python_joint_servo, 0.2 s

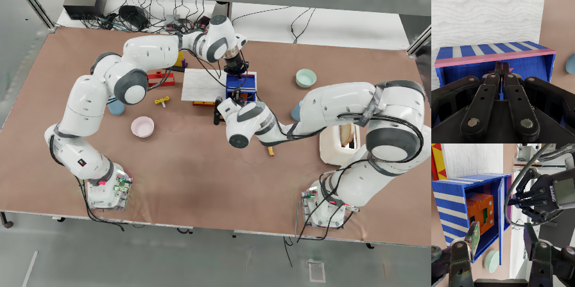R joints 57 2 12 -134 -85 124 41, 362 -60 262, 88 3 -48, 48 2 88, 50. L joints -39 43 -10 -74 -9 132 -42, 535 -81 190, 1 -34 -94, 4 -94 34, 0. Camera -292 -4 1190, 40 2 -92, 8 -100 2
right.servo_j([0.987, 0.034, 0.207, -2.340, -1.491, 2.171, 0.716])
right.gripper.move(0.050)
left.servo_j([-0.686, 0.756, -0.183, -1.287, -0.155, 2.305, -0.729])
left.gripper.move(0.000)

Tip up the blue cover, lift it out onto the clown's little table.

left.servo_j([-0.684, 0.755, -0.184, -1.291, -0.155, 2.305, -0.723])
